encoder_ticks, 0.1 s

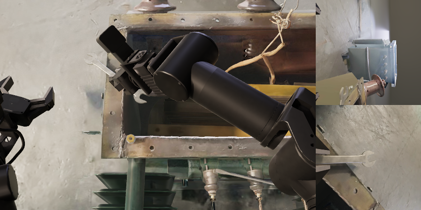R joints -80 -5 83 -60 -83 52 -6, 584 122 227, 38 47 -79, 77 -63 0, 18. L joints -4 12 16 -108 3 36 -32, 568 336 237, 93 -26 -25, -27 -96 1, 107. Camera 183 18 1007, 38 0 -93, 0 -100 0
1137,1991,2996,1362,1104,2634,1974,18,2005,2183,2235,816,2083,2455,1682,107

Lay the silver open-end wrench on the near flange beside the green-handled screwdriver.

1139,1947,2967,1270,1058,2659,1902,0,2005,2183,2235,816,2083,2455,1682,107
